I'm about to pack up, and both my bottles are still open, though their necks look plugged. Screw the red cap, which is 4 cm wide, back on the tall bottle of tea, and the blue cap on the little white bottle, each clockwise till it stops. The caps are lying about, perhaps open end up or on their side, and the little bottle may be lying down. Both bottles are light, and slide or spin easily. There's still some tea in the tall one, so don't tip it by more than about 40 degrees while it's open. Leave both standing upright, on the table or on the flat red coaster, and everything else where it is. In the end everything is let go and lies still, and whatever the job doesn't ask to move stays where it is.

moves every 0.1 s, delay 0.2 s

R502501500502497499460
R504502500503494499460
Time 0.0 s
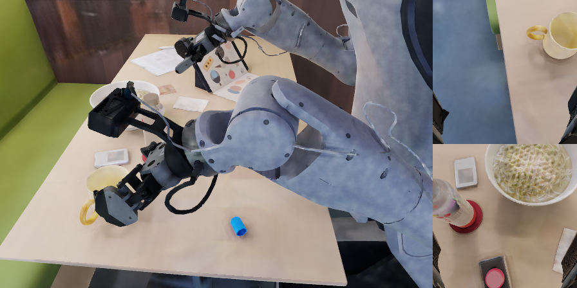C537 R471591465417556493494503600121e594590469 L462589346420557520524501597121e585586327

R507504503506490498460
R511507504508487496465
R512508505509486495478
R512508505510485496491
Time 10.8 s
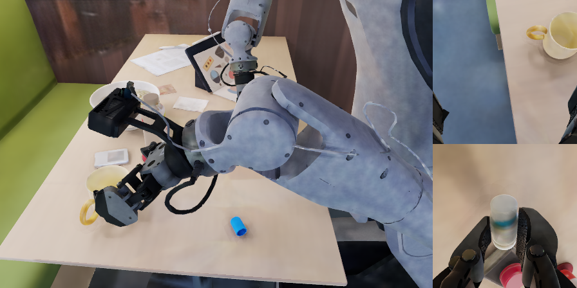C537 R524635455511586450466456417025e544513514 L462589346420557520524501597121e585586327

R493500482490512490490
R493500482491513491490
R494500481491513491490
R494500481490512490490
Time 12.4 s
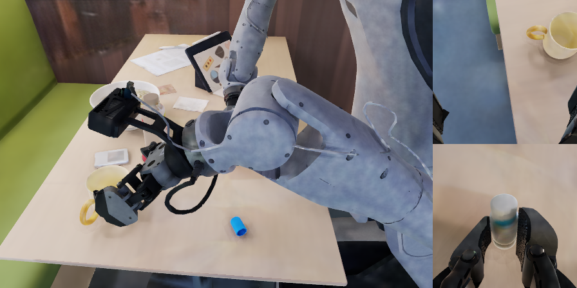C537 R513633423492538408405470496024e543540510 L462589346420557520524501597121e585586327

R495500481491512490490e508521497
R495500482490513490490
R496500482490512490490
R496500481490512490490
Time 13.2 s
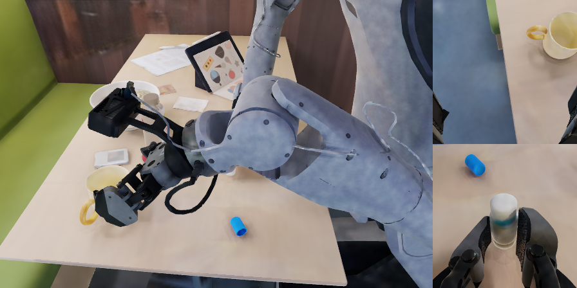C537 R508633410469520407405498531024e546553506 L462589346420557520524501597121e585586327

R500506497
R500507500
R499508500
R499507499
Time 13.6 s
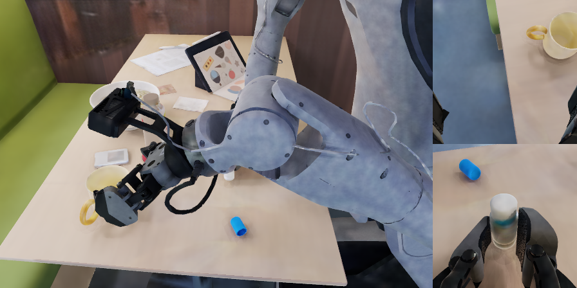C537 R508635408467518407406500534024e546556504 L462589346420557520524501597121e585586327

R499504499
R500504499
R500506500
R500505500
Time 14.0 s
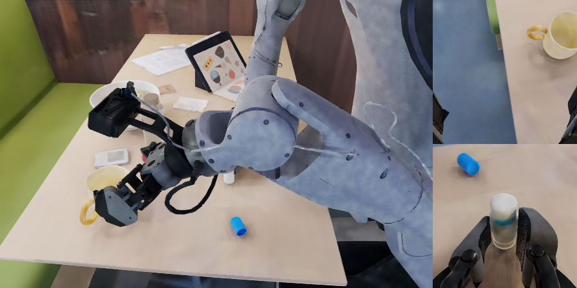C537 R508637408467518407406500534024e546558502 L462589346420557520524501597121e585586327

hold
hold
hold
hold
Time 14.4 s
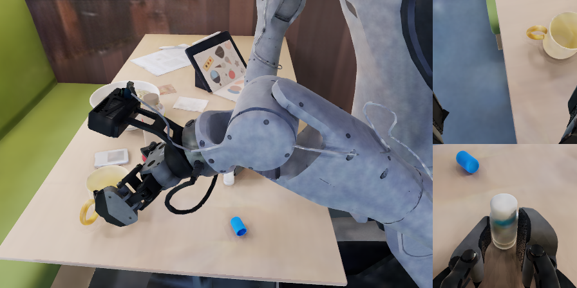C537 R508638408467518407406500534027e546558502 L462589346420557520524501597121e585586327

R500501500500500499531
R500501500500500499531
R500500500500500500525
R500499500500500500507
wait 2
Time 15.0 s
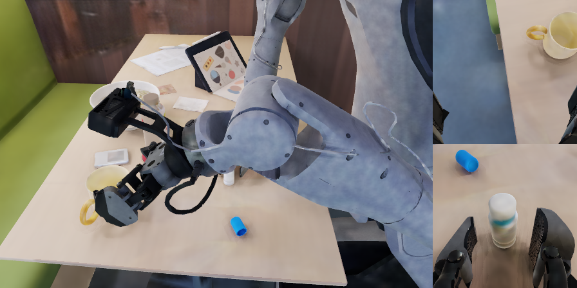C537 R508638408467518407406501534054e546558502 L462589346420557520524501597121e585586327

hold
R502498506
R504497513
R507495521500501498500
R508492524500503497500
R505488516500507493500
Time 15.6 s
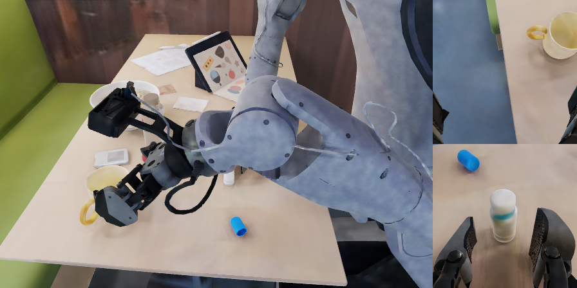C537 R510637412467518408406502534054e548556505 L462589346420557520524501597121e585586327

R502486507501511490500
R501482499500513488500
R500480497499513487500
R499480495499513487500
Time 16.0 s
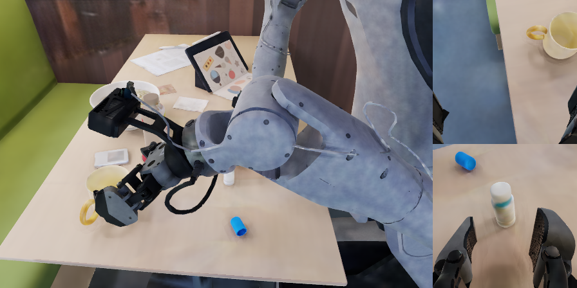C537 R511632416457525413413514548054e553551512 L462589346420557520524501597121e585586327

R498480495500513487500e516493513
R499480494500513487500e515495511
R500481495499514487500
R502482493499513487500
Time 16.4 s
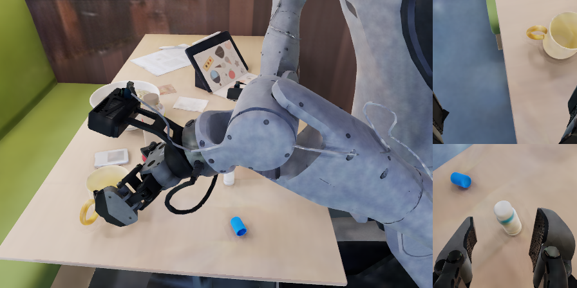C537 R510625414446535424429529564054e557548517 L462589346420557520524501597121e585586327

R501482492499513487500
R500481490499513488500
R501482490499513488500
R502482488499512487500
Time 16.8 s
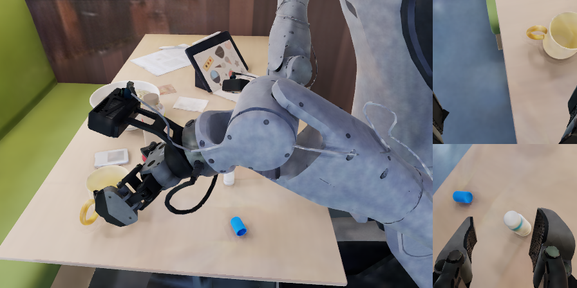C537 R510618412438548438454542578054e559547518 L462589346420557520524501597121e585586327

R502483486499512487500
R500483484499513487500
R501485483499513487500
R501487480498512488500
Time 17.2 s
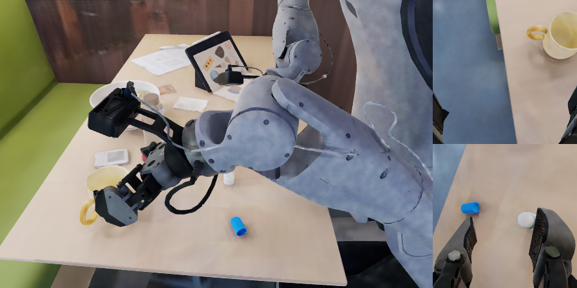C537 R509613408438562451480548586054e557552514 L462589346420557520524501597121e585586327

R501490479498512488500
R501494479498512487500
R501496478498513487500
R497499479500512489500
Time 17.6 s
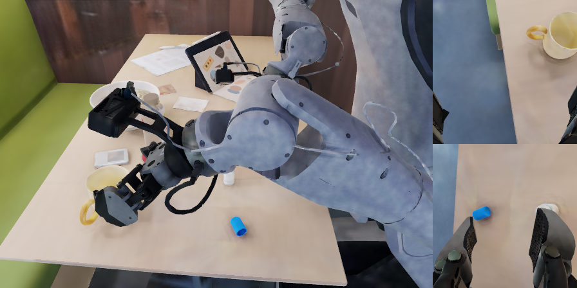C537 R510611403443572461504550586054e552558506 L462589346420557520524501597121e585586327

R497502479500512488500e470504464
R497504480500512488500e481509466
R496505482500513489500
R499508482499513488500
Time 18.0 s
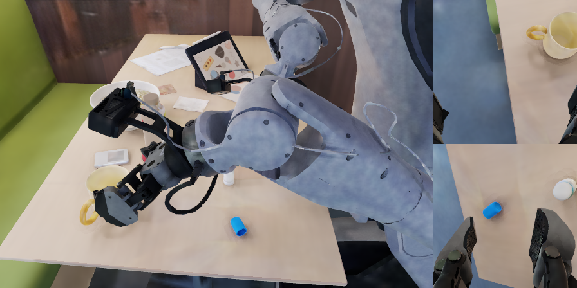C537 R509613396452584474533545583054e541562492 L462589346420557520524501597121e585586327

R501510482499513487500e484500471
R500511484500513487500e479491473
R496509486501513488500
R497510486501513488500
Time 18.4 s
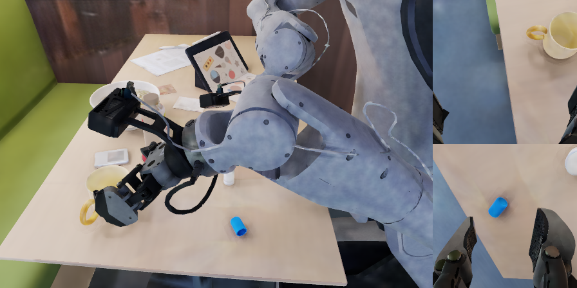C537 R510617390464591481555538575054e537564482 L462589346420557520524501597121e585586327

R497511486500513488500e486491477
R499512486500514487500e484486478
R496511488501513488500
R497510487501512488500
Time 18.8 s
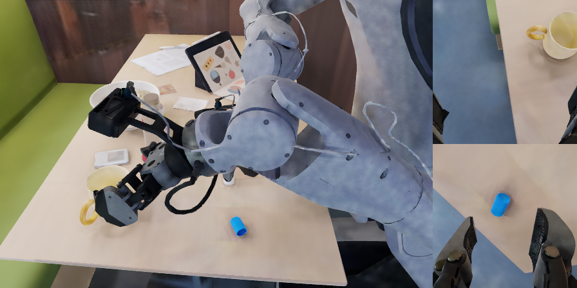C537 R510623384481597488577522560054e531561471 L462589346420557520524501597121e585586327

R499509488500512489500e490490481
R499507490500509492500e489485487
R496505495501506495500
R498505494501506495500
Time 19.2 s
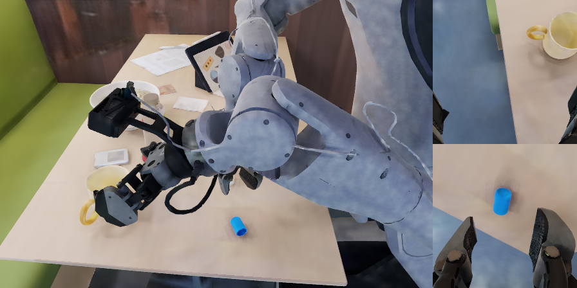C537 R510626380493599490587511549054e528558465 L462589346420557520524501597121e585586327

R500505494500506495500e492487490
R500504493500505495500e490484491
R495502499502503497500
R498503497501504497500
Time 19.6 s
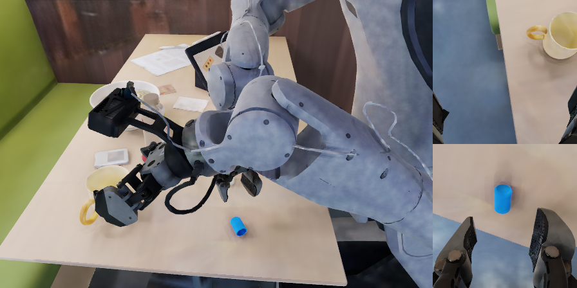C537 R510628378501600490591503541054e526555461 L462589346420557520524501597121e585586327

R500504495500505496500
R500503496500503497500e494488494
R500501498e493487497
R496499502
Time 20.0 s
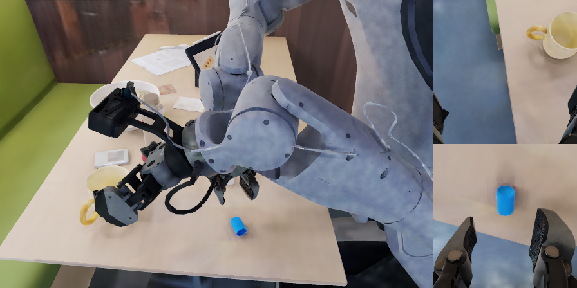C537 R510629376505599490593498536054e524552459 L462589346420557520524501597121e585586327

hold
hold
hold
R501504498
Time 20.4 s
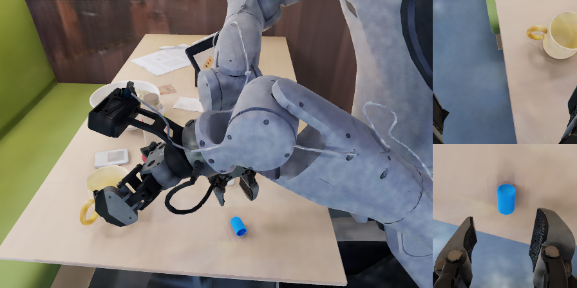C537 R509629376505599491593499536054e523551457 L462589346420557520524501597121e585586327

R502508496
R504516494
R505520492
R505514495e500500492
R504512497e500499494
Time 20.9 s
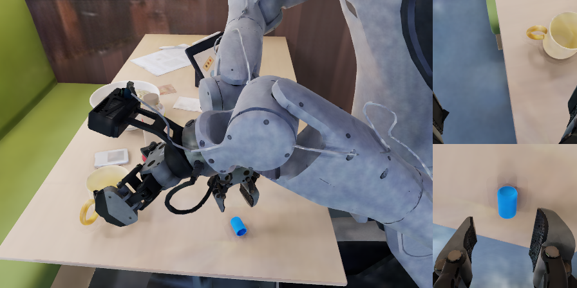C537 R510634374504599491593499536054e524552455 L462589346420557520524501597121e585586327

R499513499
R500513499
R502511499
R502509499
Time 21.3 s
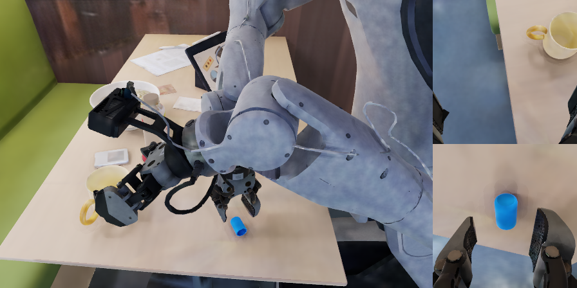C537 R511640373505599491593499536054e525553453 L462589346420557520524501597121e585586327

R501508500
R501508500
R501506500
R501505500500500499486
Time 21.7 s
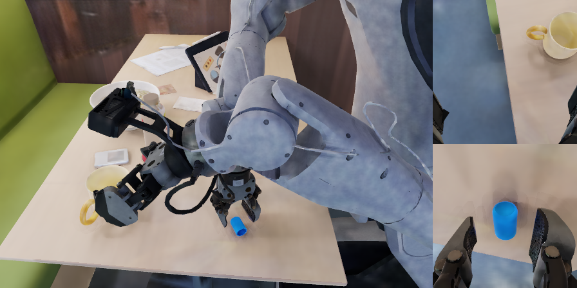C537 R511642373505599491593499536054e525554452 L462589346420557520524501597121e585586327

R501506500500500500486
R501505500500500500491
R502502500
hold
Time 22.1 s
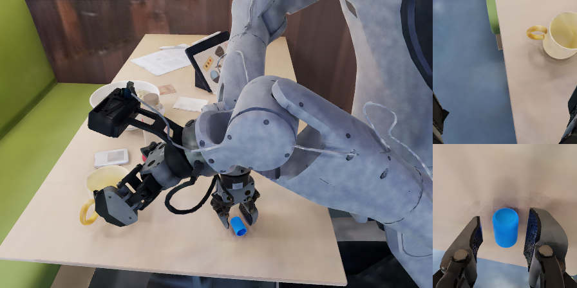C537 R511644373505599491593499536041e526555451 L462589346420557520524501597121e585586327

hold
R501500500500499500460
R501500500500499500460
R500500500500500500474
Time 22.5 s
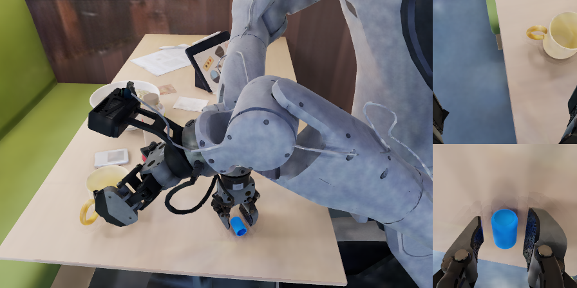C537 R511644373505599491593499536026e526555451 L462589346420557520524501597121e585586327

R500500500500500500477
R500500500500500500477
R500500500500500500477
R500494500
R500488500
R494482502499497503490
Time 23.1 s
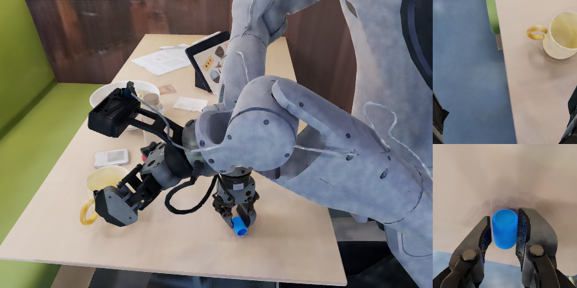C537 R511644373505599491593498537024e526554452 L462589346420557520524501597121e585586327

R490479505499495506490
R484484510500491511490
R480491512500488514490
R481495515501487514490
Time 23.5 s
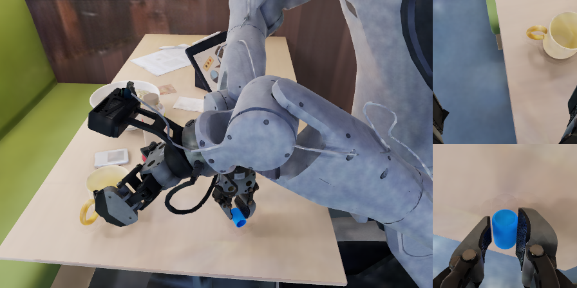C537 R507636375494599490588510546024e523550456 L462589346420557520524501597121e585586327

R482495515501487514490
R482495516501487514490 L506504505501502501460
R483495517501488514490 L511508511501503502460
R485495516501489512490e500496520 L519515517502505502460
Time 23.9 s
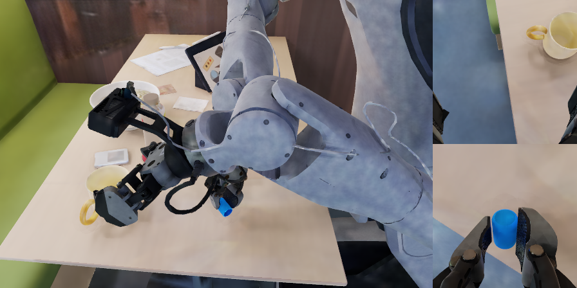C537 R499634381475596488574527562024e522547463 L464589347419555521526501597098e589586327

R488495514500490510490e501498518 L523518522502507503465
R491497512500492508490 L524519520502506502477
R491497513501493509490 L524519520502506502491
R490495513501492510490 L525519521502507503500
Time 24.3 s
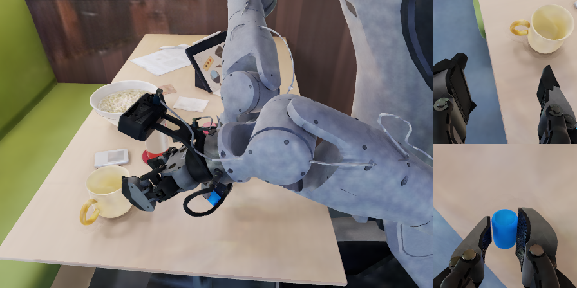C537 R495633385465592484561535571024e522545469 L471594354419551528533500594055e598584327

R491496513500491509490 L526521522502507502500
R491496514500492509490 L526521521502507502500
R491495516501492509490 L526521522502507502500
R493495515501492509490 L526522521502507502500
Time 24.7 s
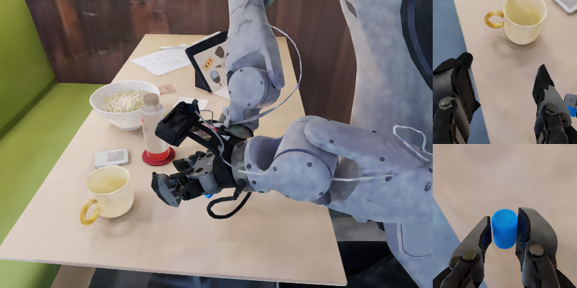C537 R491631390454586479546543578024e522542474 L480600363419545538542499591054e609580326

R493495515501492509490 L526522522502507502500
R495496515501491509490 L526522522502507502500
R494495516500492510490e505495518 L526521522502507503500
R496495516500492509490e506495519 L526522521502507503500
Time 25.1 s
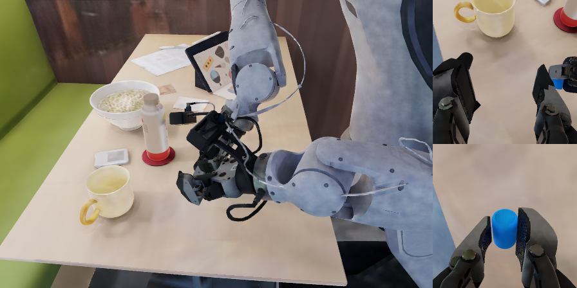C537 R489629395445579473528548583024e523539480 L489608373421539547551498586054e617576324

R498496517501492508490 L527522522502507502500
R497495517501492509490 L527521522502507502500
R498495516501492510490 L526520523502508502500
R501495517501492509490 L526521522502508502500
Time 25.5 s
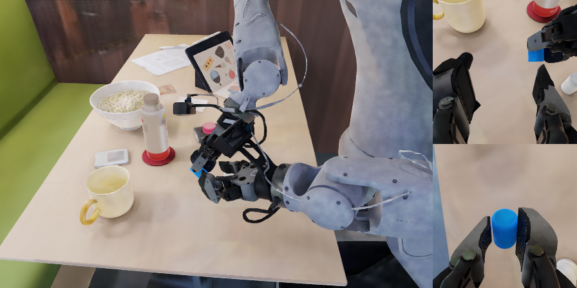C537 R487626400439571465510551586024e524536487 L499615381424533556559499581054e620573322

R502495516501492509490 L526520522502507503500
R502494517501492510490 L526521522502507503500
R504495517500491510490 L526521522502507502500
R505496516500492508490 L523518519502506502500
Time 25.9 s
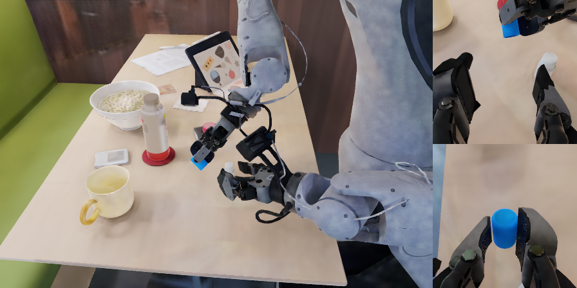C537 R489623406433560456489551586024e526532492 L511623392430527566568499573054e621572320

R507495518501491510490e509496516 L518514516501505502500
R509492518501489513490e510496517 L515512514501505502500
R512495521501489513490 L508506508501503502500
R513495519501488514490 L502503502
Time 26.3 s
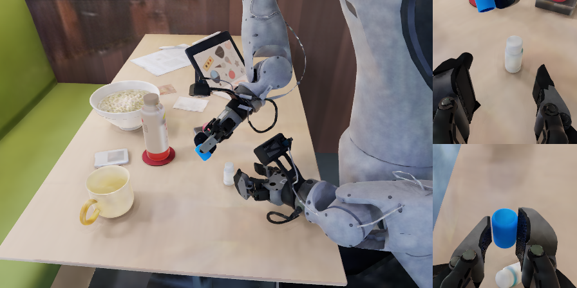C537 R492621411432550447470547583024e529530497 L517628398433523571573500568054e620572320

R515495518501488514490
R515496518501488514490
R516496517502488513490
R516497516502488513490e508501510
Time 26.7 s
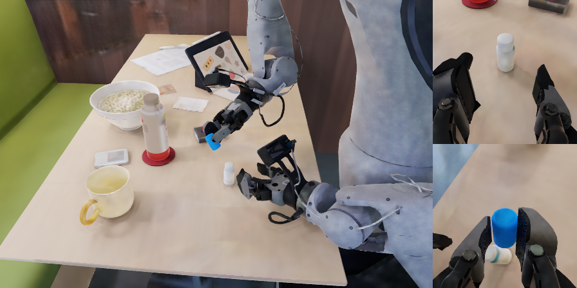C537 R500617418435534432443537573024e532529502 L518629398434523571573500568054e620573319

R516496514501488514490e508503509
R517497516501489514490
R519498513501489513490
R517499511501490512490
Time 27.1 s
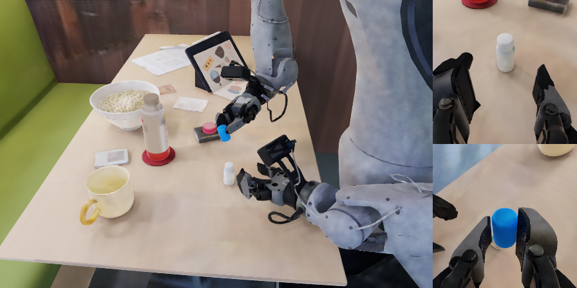C537 R506615422442523422425524562024e533529504 L518629398434523571573500568054e620573319

R511500508501493508490
R508501506501494506490
R509499505501494507490e506503507
R508500505501495506490e508503509
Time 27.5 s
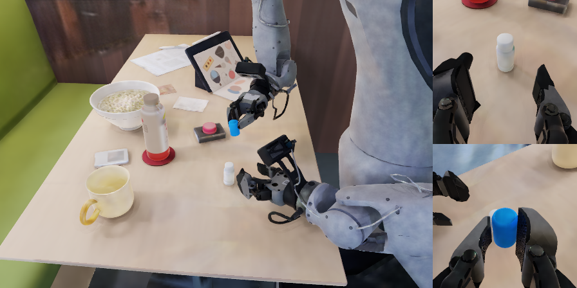C537 R512614426449516415416512553024e534530505 L518629398434523571573500568054e620573319

R504499505500497505490
R504498503500497505490
R505499503500497504490
R506500504500496504490
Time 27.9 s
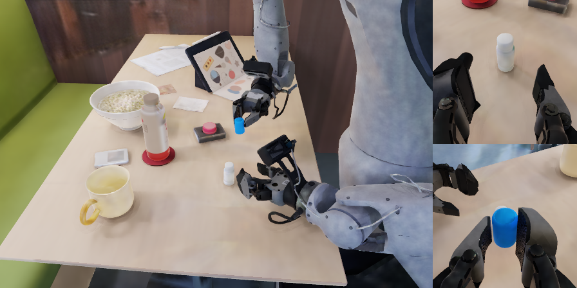C537 R515613427454512412412505547024e536531506 L518629398434523571573500568054e620573319

R505500503500496504490e508502508
R502501502e508502508
R498500503
hold
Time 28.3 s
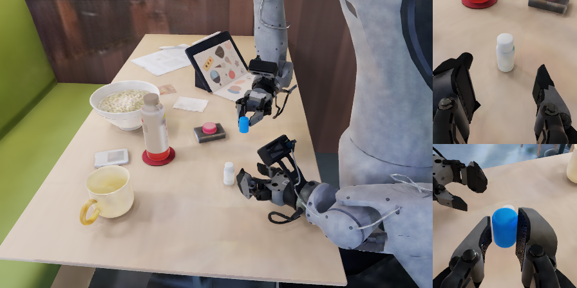C537 R518614428458510410409501542024e537532507 L518629398434523571573500568054e619573319

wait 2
R499503499 L497505502
R500507499 L495509505
R502514497 L490515510
R502517497 L488518514
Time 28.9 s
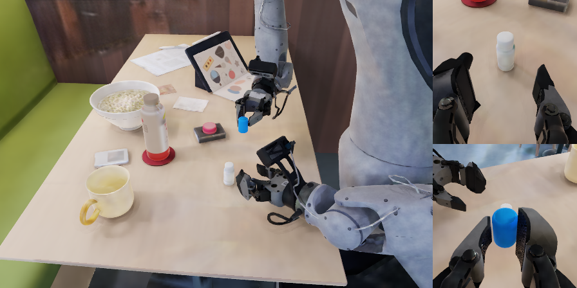C537 R518615428458510410409501542024e538534508 L517631399434523571574500568054e618574320

R502512497e507512503 L491512510
R501508498e508508506 L491507510
R499506500 L490506511
R500506500 L490504510
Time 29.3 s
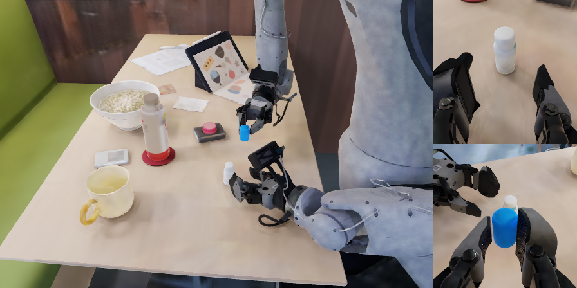C537 R518620427458510410409501542024e539538507 L513637403434523571574500568054e613578324

R500503500 L492502508
L493501507
L494501507
Re505500505 L495501506
